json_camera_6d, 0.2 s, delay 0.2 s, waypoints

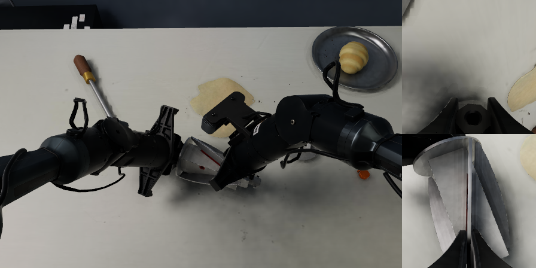R 50 54 612, -36 34 87, 68 -54 49, 3. L -48 38 677, 42 10 90, 30 -95 -3, 26. Camera 640, 0 -49 -87
{"right": {"position": [0.050, 0.054, 0.612], "rotation": [-0.640, -0.768, 0.030, 0.677, -0.545, 0.495], "gripper": 0.003}, "left": {"position": [-0.048, 0.038, 0.677], "rotation": [-0.857, -0.287, 0.429, 0.304, -0.952, -0.031], "gripper": 0.026}}

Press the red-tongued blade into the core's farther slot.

{"right": {"position": [0.048, 0.058, 0.617], "rotation": [-0.637, -0.770, 0.044, 0.676, -0.530, 0.512], "gripper": 0.000}, "left": {"position": [-0.048, 0.038, 0.677], "rotation": [-0.855, -0.279, 0.436, 0.296, -0.955, -0.031], "gripper": 0.000}}
